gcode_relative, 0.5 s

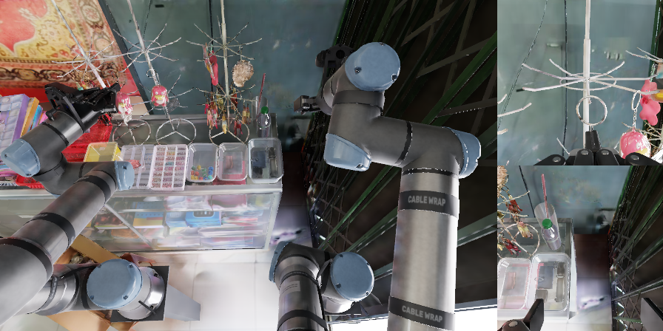R 377 -232 429, 50 0 -87, 0 -100 0, 88. L 491 328 413, 89 -42 -16, -42 -91 0, 1. Camera -119 -30 985, 51 -2 -86, -3 -100 0

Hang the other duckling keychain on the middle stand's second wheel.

T2 G91 G1 X14.2 Y-6.6 Z-3.9 A0.0 B0.0 C0.0 S0.0
